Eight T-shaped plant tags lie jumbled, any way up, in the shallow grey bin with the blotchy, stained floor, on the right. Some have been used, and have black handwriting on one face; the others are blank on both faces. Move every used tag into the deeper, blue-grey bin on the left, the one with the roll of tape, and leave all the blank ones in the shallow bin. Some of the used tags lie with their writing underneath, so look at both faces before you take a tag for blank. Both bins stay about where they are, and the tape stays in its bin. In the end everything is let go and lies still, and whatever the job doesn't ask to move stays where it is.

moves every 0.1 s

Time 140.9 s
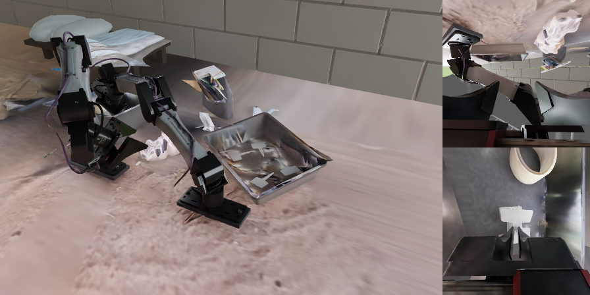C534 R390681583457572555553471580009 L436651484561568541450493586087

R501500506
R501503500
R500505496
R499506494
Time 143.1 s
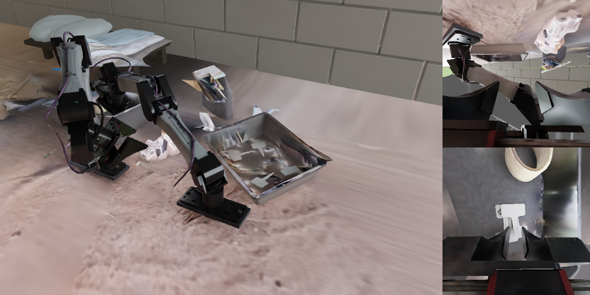C534 R393678582459573555553470579028 L436651484561568541450493586087

R505418493508500506515
R510419487507500506515
R516430479504500503509
R524435468500500501517
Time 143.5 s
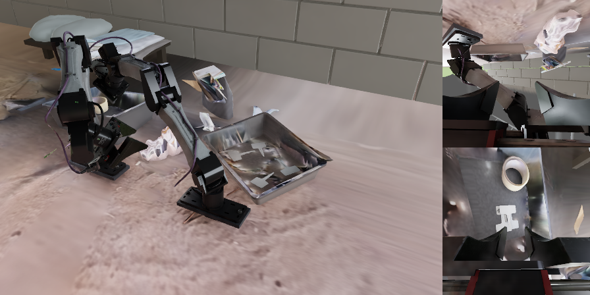C534 R395658579456568559555468578046 L436651484561568541450493586087

R527430464500500501517
R520443472501500501510
R512461482
R506481490
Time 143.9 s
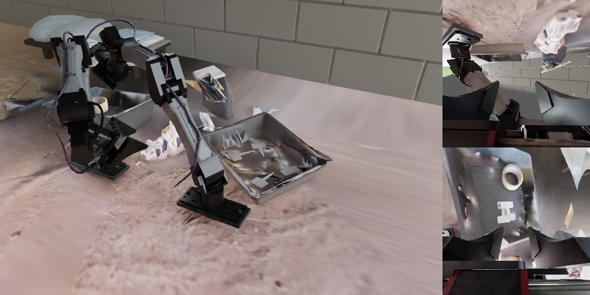C534 R400643573455566560555468577059 L436651484561568541450493586087

R504494492
R503494493
R502493494
R502492495
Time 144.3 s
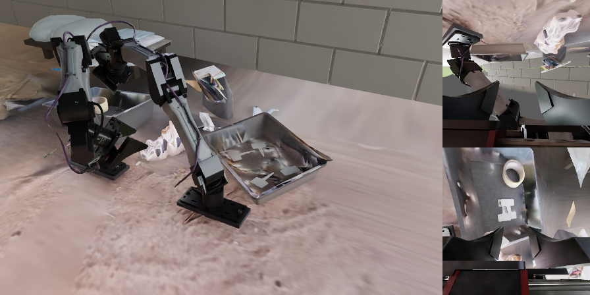C534 R401645572456568558554469578059 L436651484561568541450493586087

R501489496
R500486497502500502500
R499487498502500502500
R499492499
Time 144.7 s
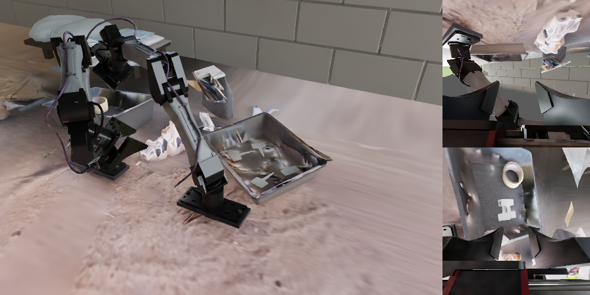C534 R401641572455567559555468577059 L436651484561568541450493586087

hold
R498504500
R498504501
R499504501
R499504501
R499504501
R499504501
R499503501
R499503501
R499503501
R499503501
R499503501
R500503501
R500503501
R500503501
R500503501
R500503501
R500503501
R500503502
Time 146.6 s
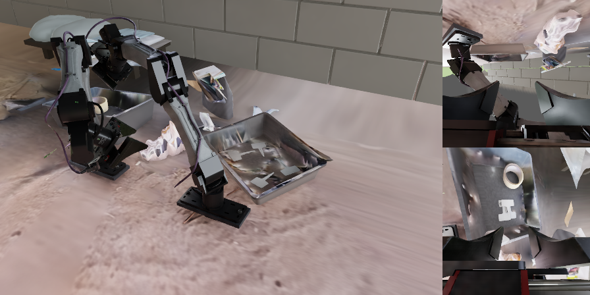C534 R401641571455567559555468577059 L436651484561568541450493586087

R500503501
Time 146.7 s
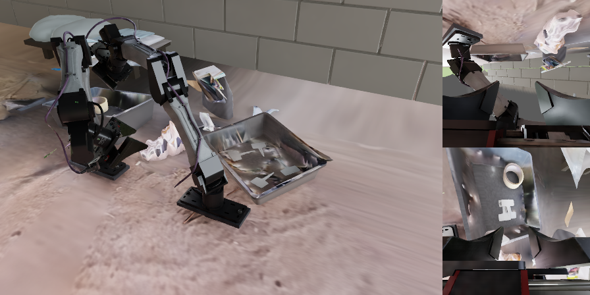C534 R401641571455567559555468577059 L436651484561568541450493586087

done
